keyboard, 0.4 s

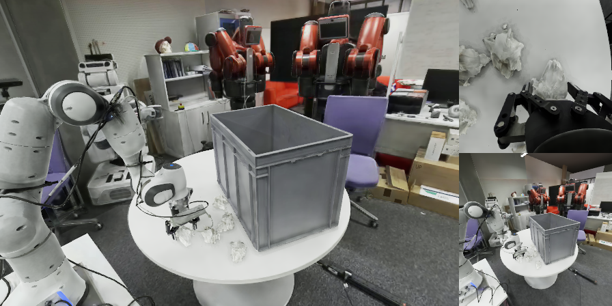R -250 731 768, 0 100 0, -84 0 -54, 86. Camera 742, -3 41 91, 100 7 0

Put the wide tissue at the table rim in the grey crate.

-
